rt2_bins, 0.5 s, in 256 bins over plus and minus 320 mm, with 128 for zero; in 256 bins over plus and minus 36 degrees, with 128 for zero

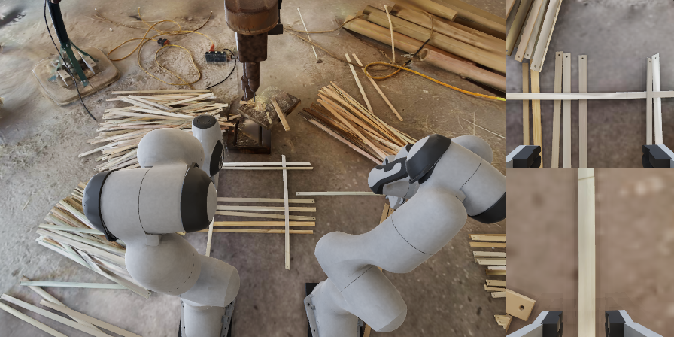R 421 -477 27, 0 0 -100, 100 -1 0, 31. L 407 199 181, 0 0 -100, 100 1 0, 76. Camera -189 29 1140, 54 3 -84, 2 -100 -2

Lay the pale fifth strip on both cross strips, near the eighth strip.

0 128 128 125 128 128 128 153 128 128 128 128 128 128 1
